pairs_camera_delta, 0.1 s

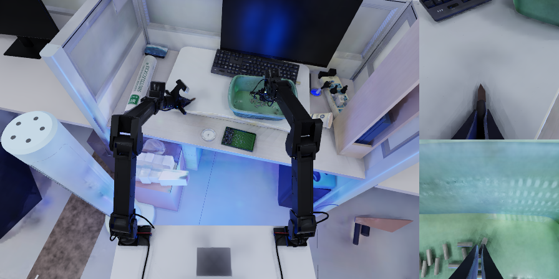R 270 -200 1107, 9 -6 99, 99 14 -8, 6. L -103 -181 1110, 70 -15 70, 58 70 -42, 11. Camera 873, 2 -51 -86

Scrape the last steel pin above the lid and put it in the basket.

R: position x=+0 y=+0 z=+0 rotation rx=-0.2 ry=+0.0 rz=+0.0 grip=+21 | L: position x=-5 y=+5 z=+6 rotation rx=-1.3 ry=-1.5 rz=-0.3 grip=+20
